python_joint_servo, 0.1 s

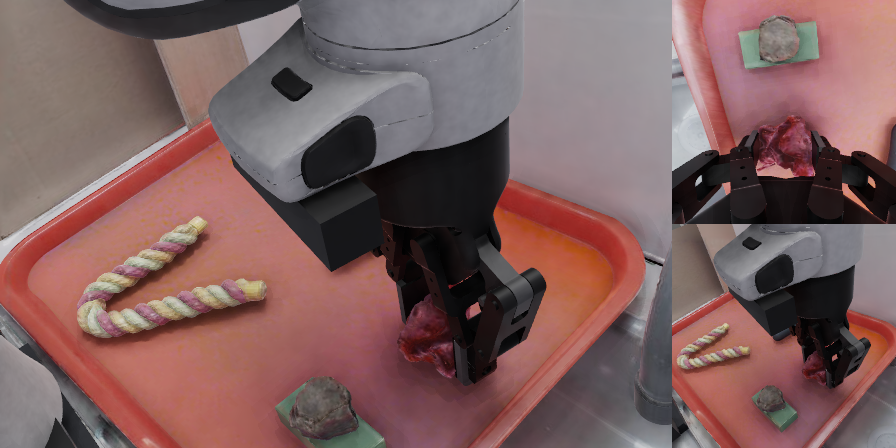R joints -31 8 3 -170 17 174 98, 255 -152 30, -3 6 -100, 14 99 5, 43. Camera 72 -393 362, 38 68 -62, 76 -61 -21
arm.servo_j([-0.533, 0.132, 0.046, -2.960, 0.299, 3.039, 1.715])
arm.gripper.move(0.043)

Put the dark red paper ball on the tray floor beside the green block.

arm.servo_j([-0.513, 0.097, 0.018, -2.969, 0.268, 3.011, 1.738])
arm.gripper.move(0.074)
